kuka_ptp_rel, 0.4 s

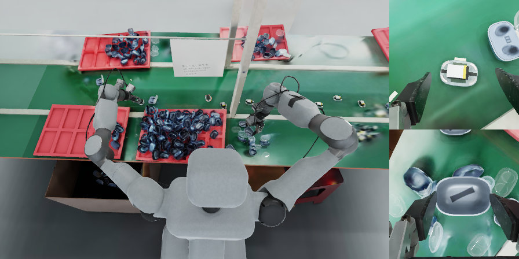R joints -115 -47 66 87 40 10 -70, 459 -240 124, -12 17 -98, 85 53 -2, 62. L joints -10 -40 40 -43 -40 39 48, 710 456 55, 47 -25 -85, -45 -89 1, 70. Camera -140 47 1247, 47 2 -88, 4 -100 0

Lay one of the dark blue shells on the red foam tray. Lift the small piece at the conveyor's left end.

R: GRIP(46.8)
L: PTP_REL {A1 -0.76, A2 0.01, A3 2.08, A4 0.31, A5 -1.45, A6 -0.52, A7 -0.36}
L: GRIP(70.9)
